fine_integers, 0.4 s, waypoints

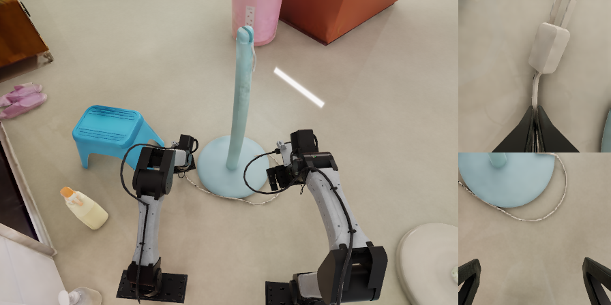R 324 -167 304, 35 14 -93, 34 -94 -1, 97. L 504 239 22, 37 22 -90, 36 -93 -8, 5. Camera -101 -10 1056, 56 3 -83, 7 -100 1
32436,-16746,30354,-29662,-5157,-5779,9664,50383,23890,2186,-28717,-5135,-6187,453

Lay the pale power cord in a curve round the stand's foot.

32440,-16725,30364,-29660,-5158,-5778,9792,55864,21745,3227,-29774,802,-7227,0
